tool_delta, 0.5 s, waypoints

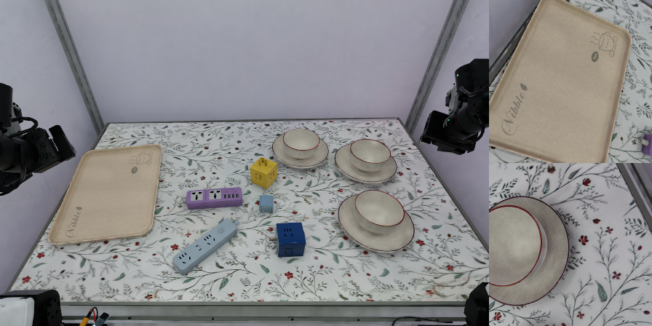R 447 468 586, 3 84 54, 91 20 -36, 45. L -403 394 460, -10 72 69, 87 -27 41, 94. Camera 654, -2 66 75, 100 2 0

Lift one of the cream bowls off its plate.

R511472557511493465499
